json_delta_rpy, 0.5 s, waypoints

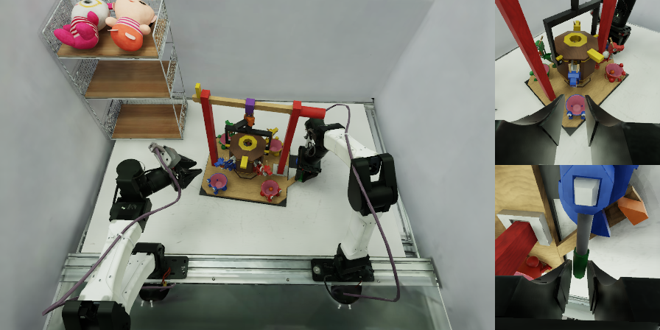R 326 -189 51, 4 20 -98, -16 -96 -21, 20. L 253 176 236, 61 -79 -9, -79 -61 0, 29. Camera -160 31 953, 51 -2 -86, 1 -100 3

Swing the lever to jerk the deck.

{"right": {"position": {"x": -6.7, "y": 1.3, "z": 2.3}, "grip": 0.38}, "left": {"position": {"x": 0.0, "y": 0.0, "z": -0.2}}}
